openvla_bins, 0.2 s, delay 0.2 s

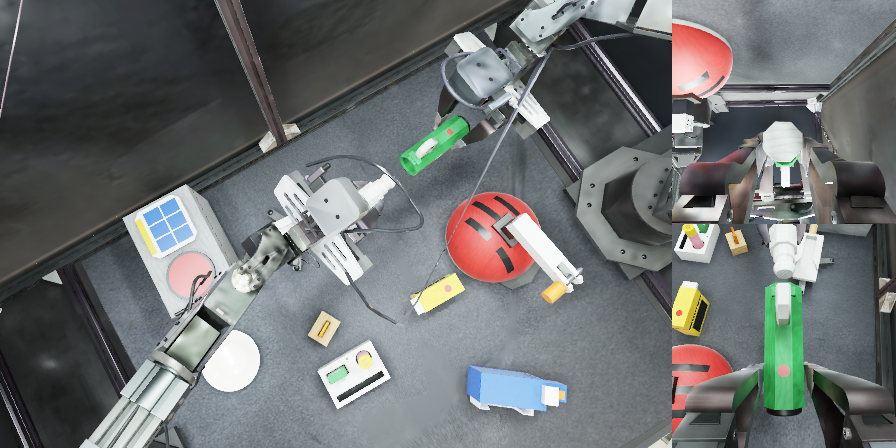R 156 -124 597, -48 50 72, -61 -78 13, 31. L 44 -38 581, 66 -44 61, -61 -79 9, 26. Camera 753, 0 -17 -99

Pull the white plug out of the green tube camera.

128 128 128 128 128 128 0 136 129 140 128 132 128 3
